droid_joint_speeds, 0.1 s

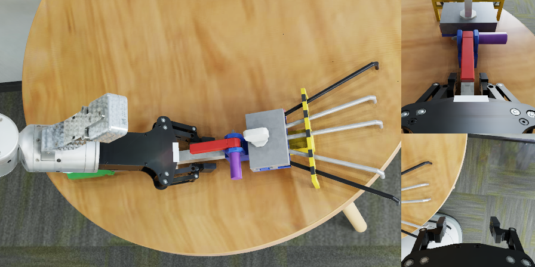R joints 84 46 -95 -71 121 61 -32, 530 -289 127, 19 4 -98, 16 -99 -1, 57. L joints -61 23 105 -43 -59 -18 -43, 493 23 15, 13 -81 -57, -99 -15 0, 27. Camera 309 -208 715, 28 31 -91, 10 -95 -29

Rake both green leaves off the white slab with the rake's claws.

[0.00, 0.00, 0.00, 0.00, 0.00, 0.00, 0.00, 0.17, 0.02, -0.03, -0.02, 0.07, -0.06, 0.01, -0.08, 1.00]
